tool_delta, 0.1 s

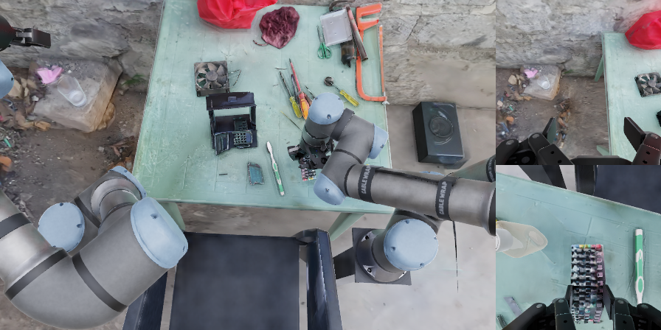R 196 1036 432, 1 100 0, -98 1 -19, 42. L -490 664 560, 1 86 51, 100 1 -3, 87. Camera 1108, 1 93 37, 100 -1 0

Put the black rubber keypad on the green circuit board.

R503505499500500500489 L500500500500500500501
